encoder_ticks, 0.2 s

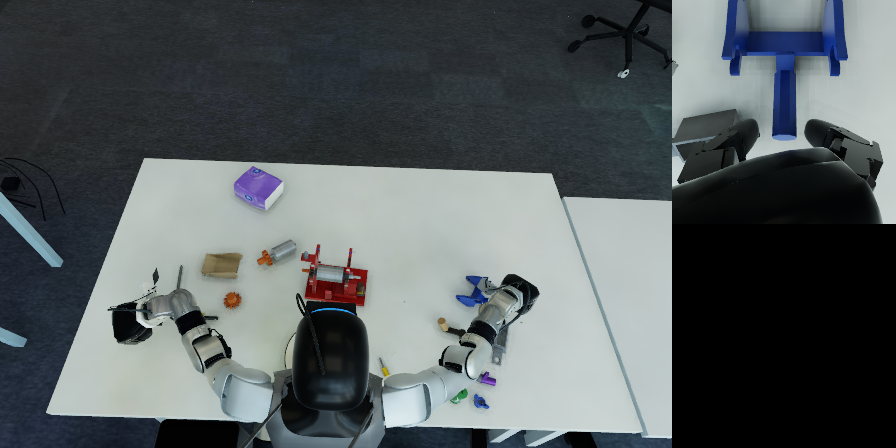R joints -40 -55 -3 55 -56 13 21, 297 -461 43, -4 -4 -100, 85 -52 -2, 41, tips -15 59 130, -17 108 128, -50 43 60. L joints -38 39 30 38 66 74 -21, 223 466 47, 31 2 -95, -11 99 -1, 44, tips 9 56 126, 11 109 133, 45 40 55. Camera -152 3 1053, 56 -1 -83, 2 -100 3
1588,1423,2019,2672,1408,2192,2283,41,-15,59,130,-17,108,128,-50,43,60,1620,2489,2391,2482,2803,2886,1806,44,9,56,126,11,109,133,45,40,55

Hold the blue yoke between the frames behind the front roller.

1586,1429,2023,2673,1407,2192,2281,46,-15,59,130,-17,108,128,-50,43,60,1620,2489,2391,2482,2803,2886,1806,42,10,55,126,11,110,133,45,40,55
